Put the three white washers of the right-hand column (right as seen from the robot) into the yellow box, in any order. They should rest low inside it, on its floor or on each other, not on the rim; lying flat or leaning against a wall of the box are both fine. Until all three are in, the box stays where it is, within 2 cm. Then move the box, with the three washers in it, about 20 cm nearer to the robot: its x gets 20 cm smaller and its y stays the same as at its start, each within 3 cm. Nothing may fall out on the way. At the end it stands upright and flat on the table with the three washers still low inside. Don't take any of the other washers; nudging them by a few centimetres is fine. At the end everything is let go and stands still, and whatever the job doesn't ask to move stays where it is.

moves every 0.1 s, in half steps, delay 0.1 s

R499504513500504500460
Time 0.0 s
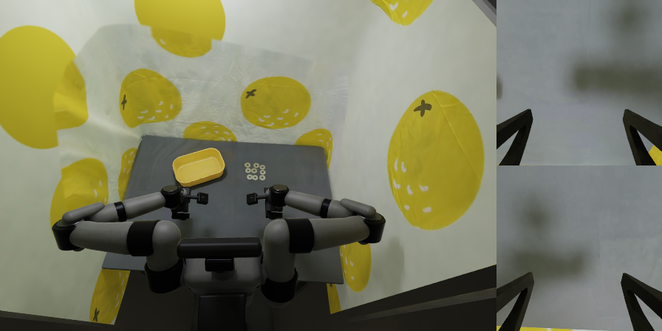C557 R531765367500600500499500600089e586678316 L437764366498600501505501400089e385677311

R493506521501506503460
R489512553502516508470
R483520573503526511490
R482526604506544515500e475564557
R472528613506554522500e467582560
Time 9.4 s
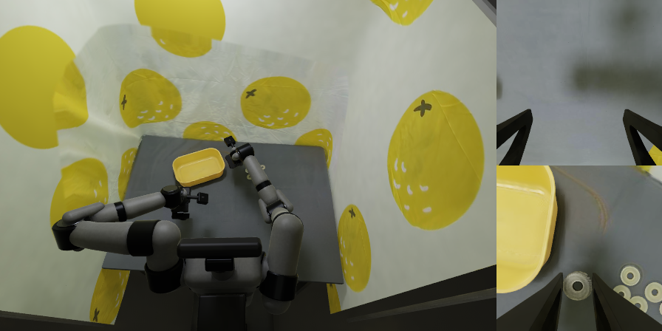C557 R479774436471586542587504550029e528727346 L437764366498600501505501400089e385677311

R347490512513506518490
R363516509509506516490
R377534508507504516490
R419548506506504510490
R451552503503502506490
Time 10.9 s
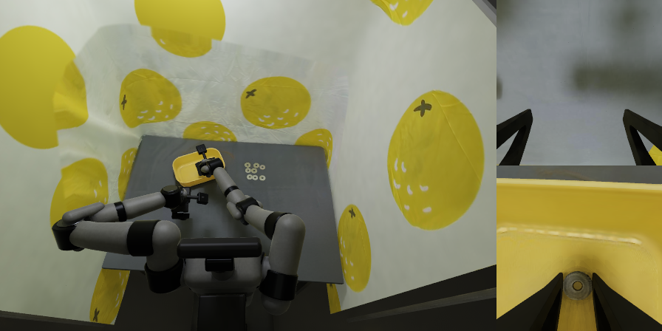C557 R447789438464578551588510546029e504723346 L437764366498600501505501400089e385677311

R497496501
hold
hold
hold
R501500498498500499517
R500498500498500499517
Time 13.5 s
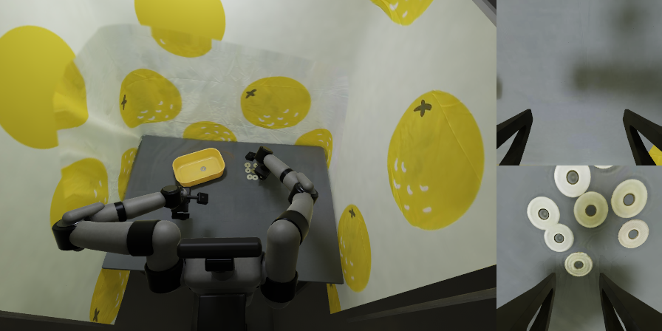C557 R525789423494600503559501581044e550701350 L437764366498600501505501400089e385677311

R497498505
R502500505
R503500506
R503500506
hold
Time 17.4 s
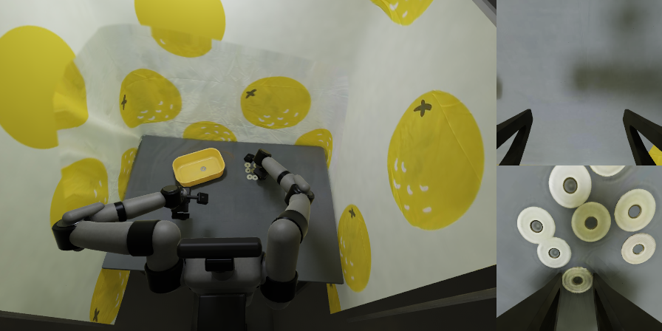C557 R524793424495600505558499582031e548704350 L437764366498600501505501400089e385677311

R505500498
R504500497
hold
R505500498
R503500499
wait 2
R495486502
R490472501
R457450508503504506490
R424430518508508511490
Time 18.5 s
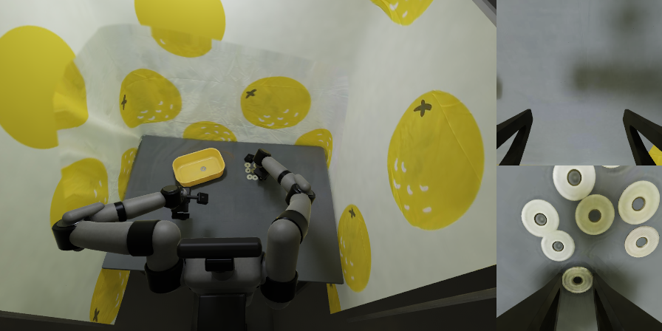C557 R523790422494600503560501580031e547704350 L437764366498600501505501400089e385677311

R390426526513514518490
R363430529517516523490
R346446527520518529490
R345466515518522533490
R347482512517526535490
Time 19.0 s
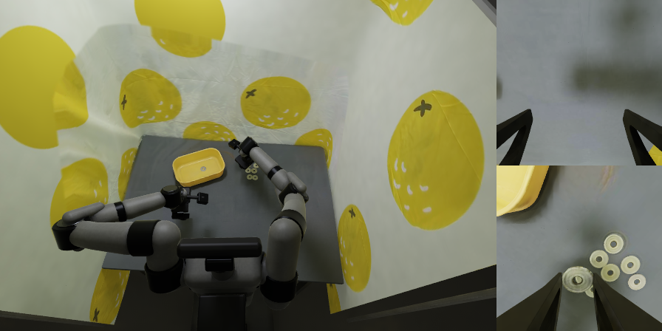C557 R497774430479596519571501570031e541708351 L437764366498600501505501400089e385677311

R345486513516524536490
R336496512515522535490
R337500518517522535490
R352520519516520529490
R370542517513518523490
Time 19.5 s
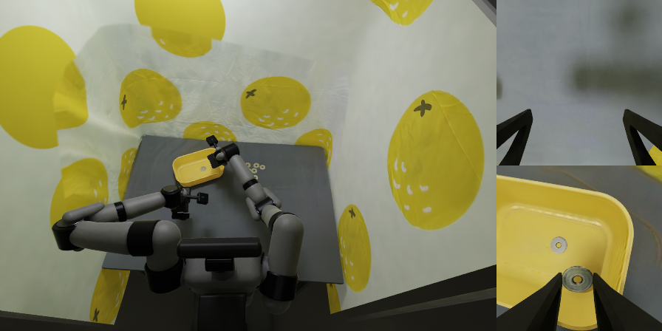C557 R460773435459582540582514555031e520725347 L437764366498600501505501400089e385677311

R412558511507512513490
R442558507504506509490
R473540508504504505490
R486524504
R486498508
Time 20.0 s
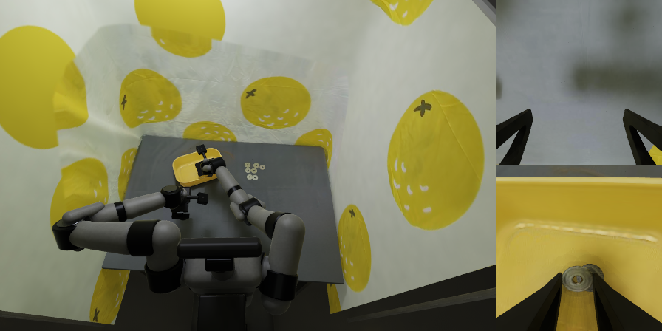C557 R445789435457578545585518549031e507724346 L437764366498600501505501400089e385677311

R487488507
R492486507
R493488508
R494492506
R494490506
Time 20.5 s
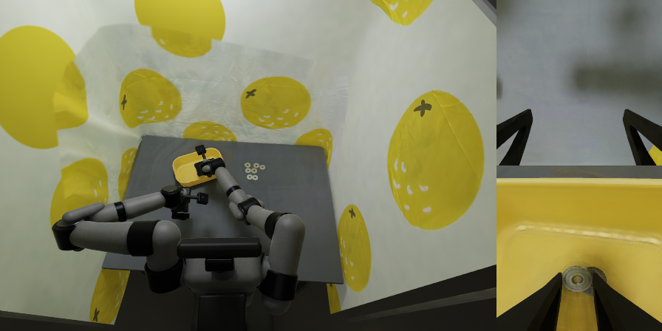C557 R444789436456577546585519549031e506723346 L437764366498600501505501400089e385677311

R495492504
R499496502
hold
R499496502500500500515
R500496500500500500515
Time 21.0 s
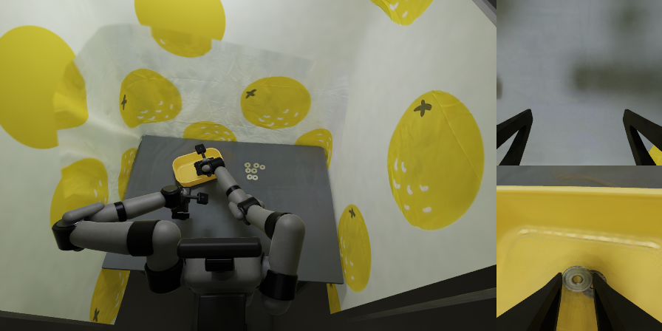C557 R444788436456577547585519549032e506723346 L437764366498600501505501400089e385677311

R502482501500500500511
R505474498
R535454499497500496500
R569444499497498494500
R614452504499496490500
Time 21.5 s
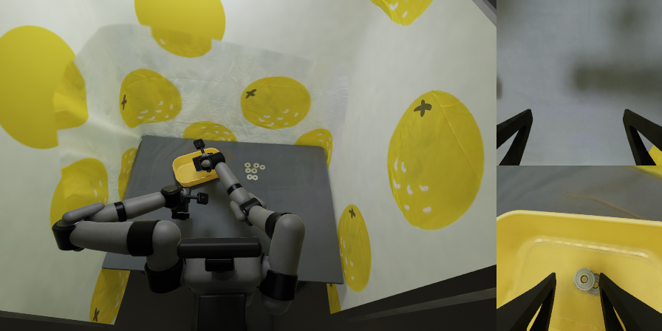C557 R447775437454576547584519551043e512725346 L437764366498600501505501400089e385677311

R643470501499494486500
R658488503498494483500
R657498504498492483500
R656508503498490483500
R658514503499490481500
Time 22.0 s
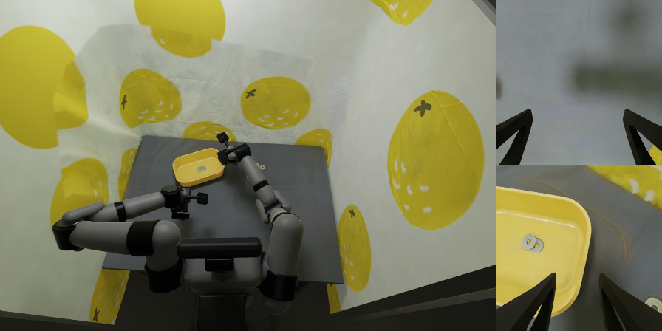C557 R482769439460580544581509557043e535726345 L437764366498600501505501400089e385677311

R657524502500492484500
R654528502501492487500
R645542502500494488500
R638550503500496488500
R601562499498498492500
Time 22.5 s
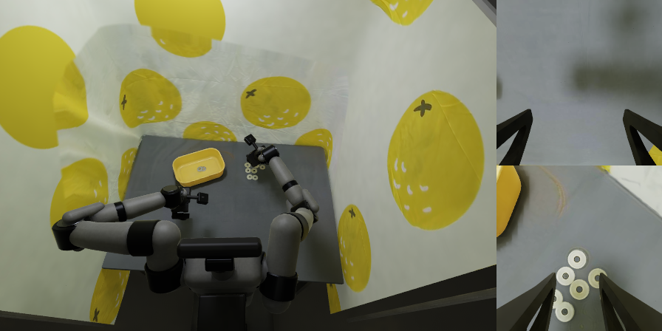C557 R516776440465583542577501563043e555721342 L437764366498600501505501400089e385677311

R568570496
R527554497
R507544492
R494522494
R493510496
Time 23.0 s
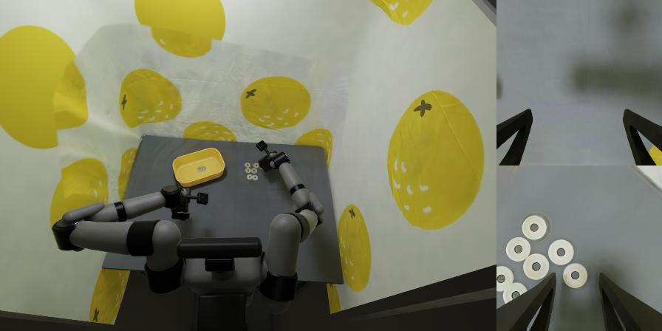C557 R525787441467585542578499563043e558721340 L437764366498600501505501400089e385677311

R498506495
R500506496
R500506496
R500506496
R500506496
R500504496
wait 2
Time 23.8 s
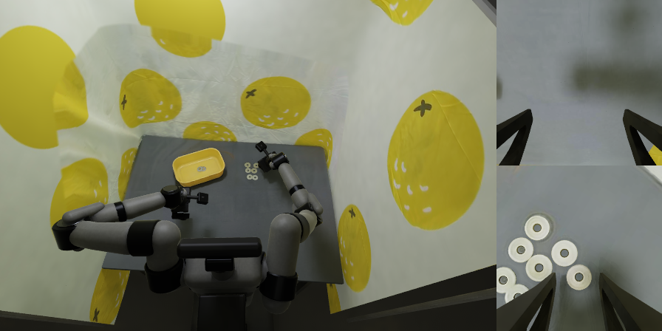C557 R525787440467585541577500563043e558721340 L437764366498600501505501400089e385677311

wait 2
R500510500
R500522500
R501528498
R496526498
R495516502
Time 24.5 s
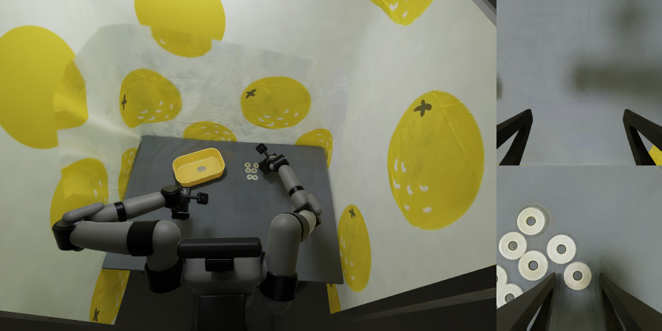C557 R526792440467585541578499563043e557722340 L437764366498600501505501400089e385677311

R495508502
R495504502
R497504501
R497504501
R497502501
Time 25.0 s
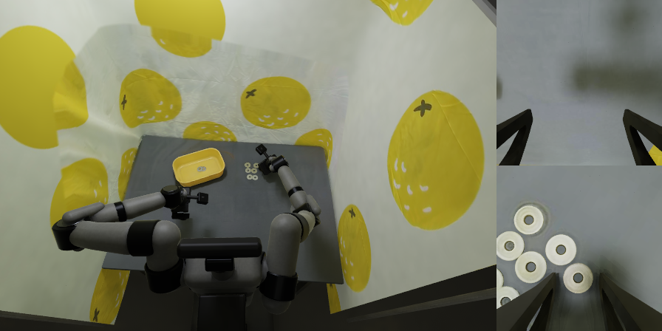C557 R525793440467585541577499563043e556723340 L437764366498600501505501400089e385677311

R497502501
R497502501
R497504501
R498502499
R500500500
R500500500
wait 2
R500502500500500500492
R500504500500500500492
R503504499500500500485
R504502500500500500485
R505502498499502497485
R505502498499502497485
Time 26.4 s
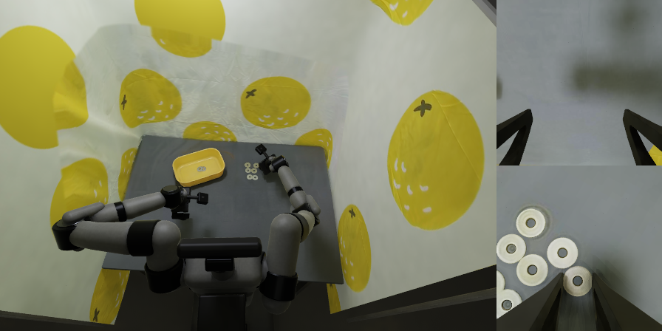C557 R525793440466584541577500564029e556723340 L437764366498600501505501400089e385677311

R504502497498500499492
R504502497499500497492
R504502500501502498492
R504502497
R503502499
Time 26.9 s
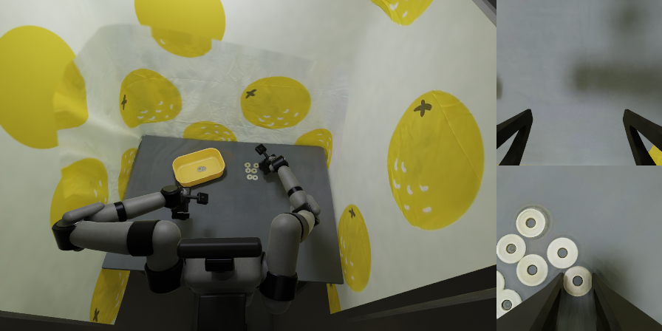C557 R525793440466584542577499564029e556723340 L437764366498600501505501400089e385677311

hold
hold
R499490497
R494476499
R463452500
R435430506503502504490
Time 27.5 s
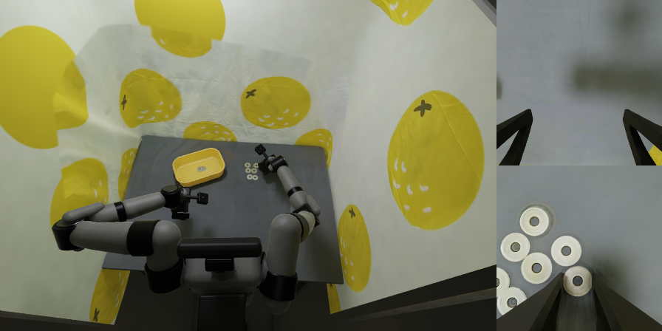C557 R523791438468586540578500562029e555723340 L437764366498600501505501400089e385677311

R397420509505504507490
R371418514507506508490
R353426510508506511490
R349436508507508513490
R349452504507510513490
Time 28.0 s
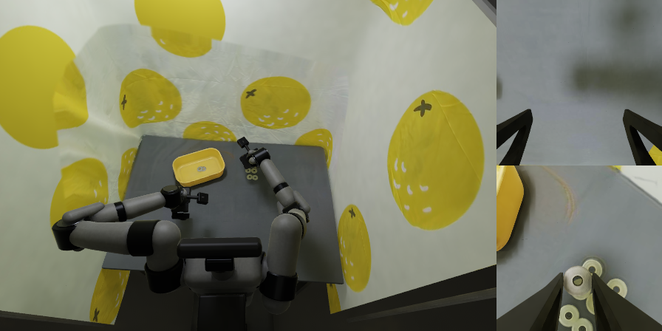C557 R499777440468583545582500558029e545725343 L437764366498600501505501400089e385677311

R347466500504510514490
R350484499502510513490
R352490503503510511490
R363512504506508510490
R374528506507506508490
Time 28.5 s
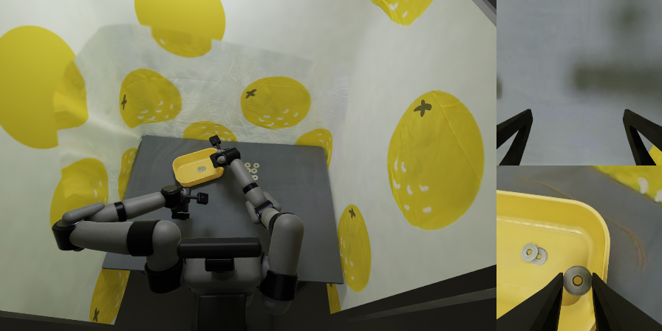C557 R463775439466579550587506550029e520728346 L437764366498600501505501400089e385677311

R417546505503504506490
R450550504
R477532508e471486502
R485516506e482492499
R484492509504498505490
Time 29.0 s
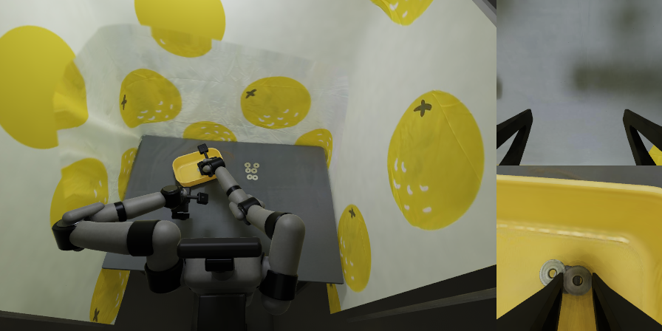C557 R450790439467579552588507547029e506723346 L437764366498600501505501400089e385677311

R485486506
R493484508
R495486509
R495488509
R496488507
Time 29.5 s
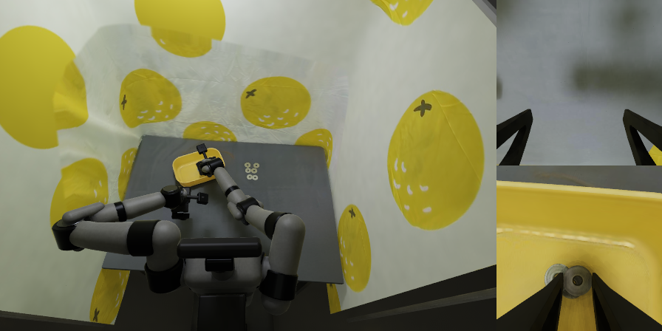C557 R448789439465578552588507548029e505723346 L437764366498600501505501400089e385677311

R496490507
R498494504
R498492504
hold
hold
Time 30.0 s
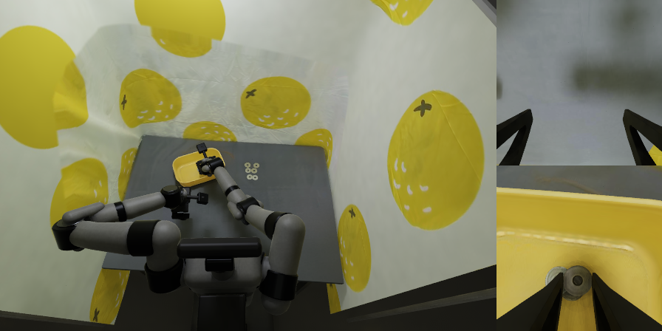C557 R448788440465577553588508548029e505723346 L437764366498600501505501400089e385677311

hold
hold
R500500500500500500516 L500500500500500500460
R500496500500500500516 L500500500500500500460
R502484501500500500513 L500500500500500500460
R501474498 L500500500500500500480
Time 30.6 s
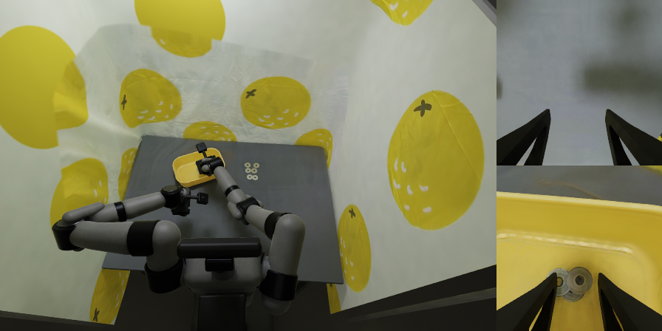C557 R448787440464577553587507548042e506723346 L437764366498600501505501400046e386676311

R527448488496490491500 Le509482505
R552428476490478481500 Le509478505
R592436466486462472500 L503498520
R617444462484450464500 L508500534504498497500
R634468460483446456500 L514510558505488496500
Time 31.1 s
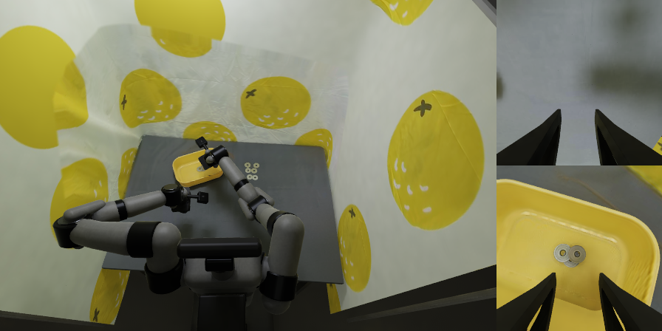C557 R456771433464585538574502567043e518721348 L437764368498600502506502400033e387676313

R638478464483446456500 L522514581506482494500
R637482463483448456500 L531518606510476490500
R632476468485448460500 L537518619512472486500
R631472465486450463500 L538522617511472488500e547558569
R634472464487452465500 L541528607509476489500
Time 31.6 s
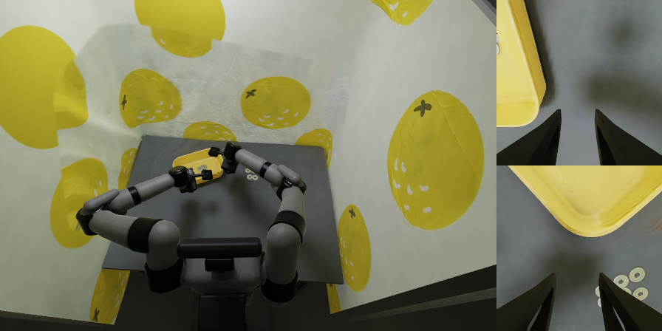C557 R486769419486599507530498595043e541695353 L442765395504599513526512404033e392688326

R616470472495470477500 L538528585507486492500
R595470477498486487500 L531532567503492495500
R561478485500494496500 L519532540
R542486491 L514526519
R516494495 L508514507
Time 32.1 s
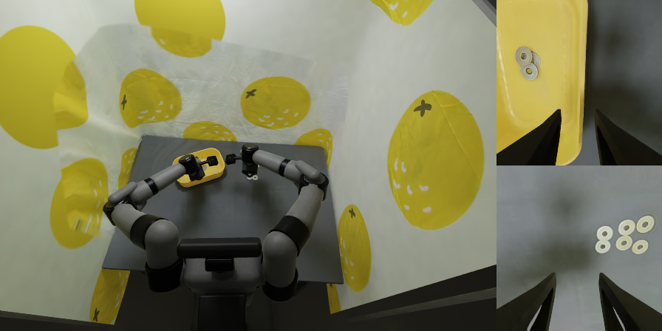C557 R509763412501600501510499599043e554680347 L448773413508598518537513408033e402698336

R505498498 L504506502
hold
hold
L505510503
L511520504
L518538508
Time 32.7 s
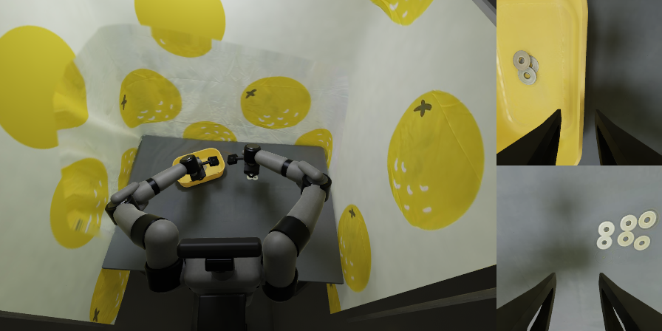C557 R510763411500600500510500599043e556679347 L448775414508598518538513408033e404700337

L523554508
L516548504
L511532501
L504514502
L502504501
